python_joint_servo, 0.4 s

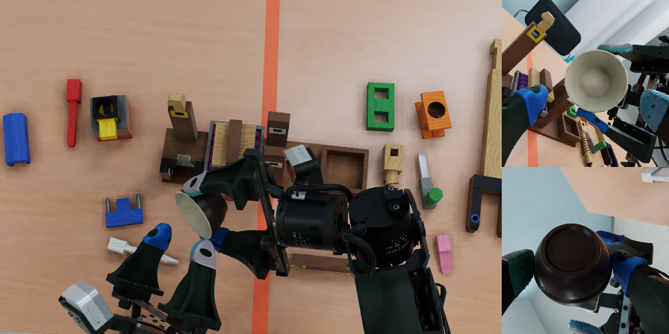R joints -4 -1 -9 92 79 -33 -69, 215 61 179, 14 92 -36, -57 -23 -79, 60. L joints 28 -24 37 79 -42 -25 -60, 183 80 173, 93 -31 17, -33 -59 73, 77. Camera 44 4 914, 29 1 -96, 3 -100 0
right.servo_j([-0.062, -0.023, -0.165, 1.605, 1.382, -0.570, -1.201])
right.gripper.move(0.060)
left.servo_j([0.494, -0.413, 0.642, 1.372, -0.729, -0.441, -1.044])
left.gripper.move(0.077)

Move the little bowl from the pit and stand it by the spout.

right.servo_j([-0.055, -0.044, -0.178, 1.588, 1.379, -0.568, -1.189])
right.gripper.move(0.019)
left.servo_j([0.478, -0.432, 0.676, 1.372, -0.749, -0.424, -1.061])
